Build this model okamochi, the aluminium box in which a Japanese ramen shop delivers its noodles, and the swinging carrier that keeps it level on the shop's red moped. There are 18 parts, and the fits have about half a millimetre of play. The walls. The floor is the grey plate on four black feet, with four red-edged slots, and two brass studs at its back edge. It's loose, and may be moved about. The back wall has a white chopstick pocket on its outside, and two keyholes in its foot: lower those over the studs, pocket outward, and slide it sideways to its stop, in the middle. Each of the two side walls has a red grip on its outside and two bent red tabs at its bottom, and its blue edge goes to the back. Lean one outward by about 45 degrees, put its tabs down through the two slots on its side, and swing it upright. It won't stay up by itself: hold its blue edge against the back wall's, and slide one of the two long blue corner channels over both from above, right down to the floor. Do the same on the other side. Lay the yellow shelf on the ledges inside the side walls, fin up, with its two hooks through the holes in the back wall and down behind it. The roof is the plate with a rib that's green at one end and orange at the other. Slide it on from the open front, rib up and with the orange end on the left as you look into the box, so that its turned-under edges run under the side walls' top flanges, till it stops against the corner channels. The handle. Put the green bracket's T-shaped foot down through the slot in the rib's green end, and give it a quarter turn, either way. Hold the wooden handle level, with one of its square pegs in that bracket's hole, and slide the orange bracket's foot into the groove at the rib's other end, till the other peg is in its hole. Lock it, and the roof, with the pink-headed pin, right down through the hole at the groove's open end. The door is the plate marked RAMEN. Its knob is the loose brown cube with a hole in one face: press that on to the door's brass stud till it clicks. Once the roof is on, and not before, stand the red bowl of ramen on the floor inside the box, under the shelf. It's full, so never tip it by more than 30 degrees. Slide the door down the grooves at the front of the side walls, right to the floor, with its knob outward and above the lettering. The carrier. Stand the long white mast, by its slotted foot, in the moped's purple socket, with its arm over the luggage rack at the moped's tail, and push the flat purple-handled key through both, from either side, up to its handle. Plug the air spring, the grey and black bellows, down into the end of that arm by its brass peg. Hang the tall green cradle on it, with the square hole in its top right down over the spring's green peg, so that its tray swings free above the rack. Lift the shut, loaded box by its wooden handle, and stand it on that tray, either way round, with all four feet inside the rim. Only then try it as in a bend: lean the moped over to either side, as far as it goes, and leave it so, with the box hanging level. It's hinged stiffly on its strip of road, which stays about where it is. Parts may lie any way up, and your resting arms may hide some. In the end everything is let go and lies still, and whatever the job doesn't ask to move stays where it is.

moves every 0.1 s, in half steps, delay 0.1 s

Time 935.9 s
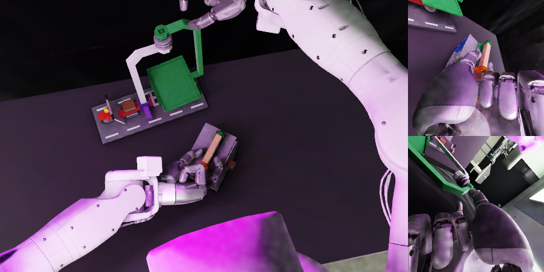C572 R493673371432567470534493406033e578637296 L504727313547517586588494453030e409676233

L508504510498498499489
L503506503498500499489
L501506502500500500485
L502504501500500500490
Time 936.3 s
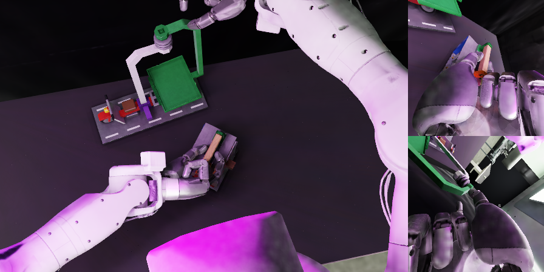C572 R493673371432567470534493406033e578637296 L505727314547517587588494453015e411676234

L502502501500500500487
L500500500500500500488
L500500500500500500488
L500500500500500500488
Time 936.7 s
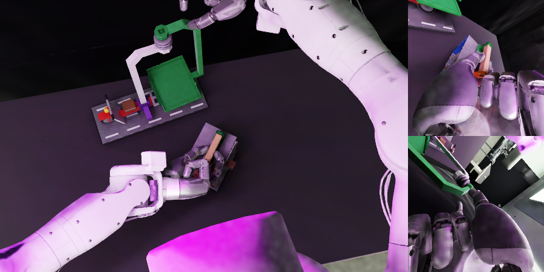C572 R493673371432567470534493406033e579637295 L505728314547517587588493453014e410676234

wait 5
R516506502499504498500 L500484500
R531510506499508496500 L500468500
R563528519499518489500 L492452514501480498490
R588548528496528482500 L484440529501462498490
R592576529495536480500 L478442535501450498490
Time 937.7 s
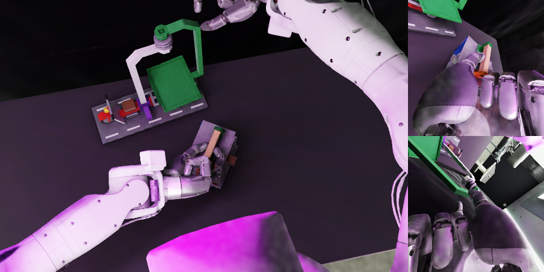C572 R505680374435572477522489403033e586637294 L503719317534518592594493466014e409676233

R584594527494540478500 L475446539501444498490
R558612522492542475500 L475448537501444496490e514532495
R533622517494542478500 L477448537501444496490e526544503
R502628507493538479496 L480450536501446496490
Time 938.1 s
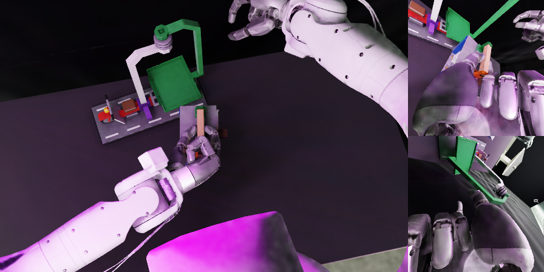C572 R518703379444582493488484402033e590641294 L497709325493518598599493509014e411679233

R484628504493534479500 L482448535501446496490
R471608498496526484500 L487462525501462498490
R468590495497522487500 L495470517502478499490e530528512
R476558498498514493500 L495484509502488499490e519528499
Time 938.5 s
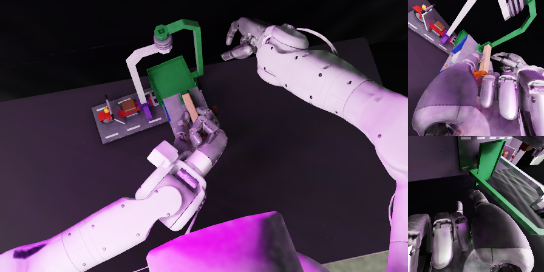C572 R513726380454589502465484408031e582649296 L494702331465519592592492537014e417684237

R482534497497506497500 L501492502
R494512500e481500501 L501494502
R496504499e489492501 L499494502
L499494502
